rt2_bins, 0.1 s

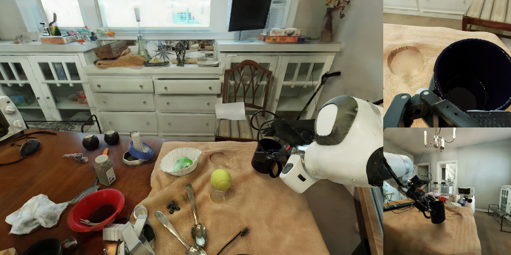R 430 -38 103, 58 -59 -56, -74 -67 -6, 83. Camera 382 530 511, 46 -73 -51, -85 -53 -1

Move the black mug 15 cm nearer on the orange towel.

0 128 128 128 128 128 128 131
